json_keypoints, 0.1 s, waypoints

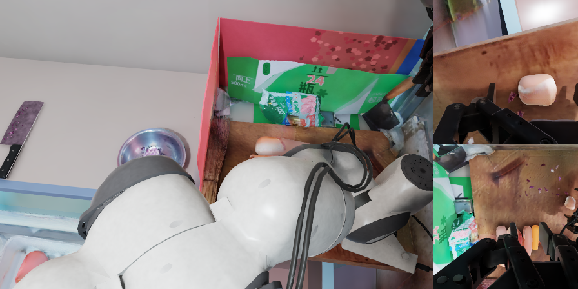R 603 -321 388, 0 0 -100, -100 -5 0, 30. L 404 -283 56, 0 1 -100, 21 98 1, 87. Camera 112 0 882, 51 8 -85, 16 -99 0
{"right": {"points": [602.6, -321.2, 508.0, 627.5, -320.1, 388.0, 577.8, -322.4, 388.0]}, "left": {"points": [404.7, -283.7, 175.6, 415.6, -230.6, 56.0, 392.9, -335.1, 55.3]}}

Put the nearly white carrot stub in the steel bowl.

{"right": {"points": [602.2, -319.8, 507.5, 627.0, -319.4, 387.4, 576.6, -321.5, 387.6]}, "left": {"points": [404.5, -282.3, 175.4, 411.4, -249.3, 55.5, 396.9, -315.0, 55.4]}}
